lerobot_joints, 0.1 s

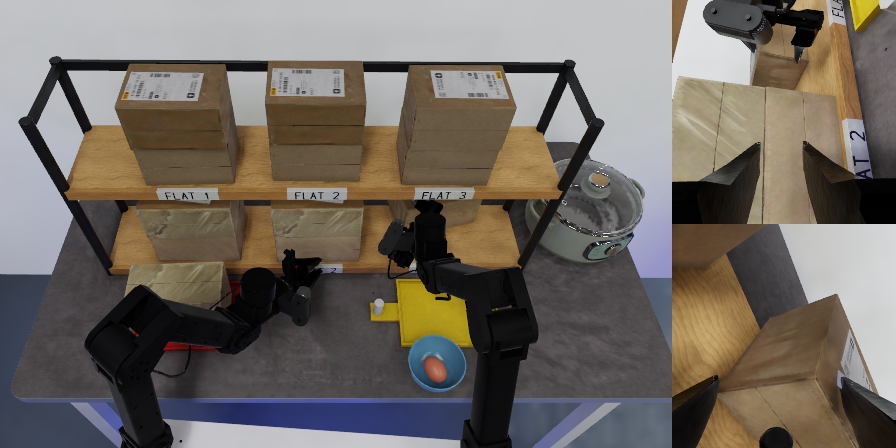R joints 13 110 61 27 3 -62, 530 -197 100, 90 15 -42, 44 -39 81, 89. L joints -37 97 38 49 3 82, 371 13 133, 74 -64 -21, -29 -1 -96, 30. Camera -246 -16 1084, 61 -1 -79, 2 -100 2
{"right_j1.pos": 13.2, "right_j2.pos": 109.7, "right_j3.pos": 61.1, "right_j4.pos": 26.8, "right_j5.pos": 3.1, "right_j6.pos": -62.3, "right_grip.pos": 98, "left_j1.pos": -36.8, "left_j2.pos": 97.0, "left_j3.pos": 38.3, "left_j4.pos": 49.2, "left_j5.pos": 2.6, "left_j6.pos": 82.1, "left_grip.pos": 33}

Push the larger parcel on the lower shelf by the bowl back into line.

{"right_j1.pos": 10.3, "right_j2.pos": 107.8, "right_j3.pos": 59.4, "right_j4.pos": 27.7, "right_j5.pos": 2.5, "right_j6.pos": -71.6, "right_grip.pos": 97, "left_j1.pos": -36.8, "left_j2.pos": 97.0, "left_j3.pos": 38.3, "left_j4.pos": 49.2, "left_j5.pos": 2.6, "left_j6.pos": 82.1, "left_grip.pos": 33}
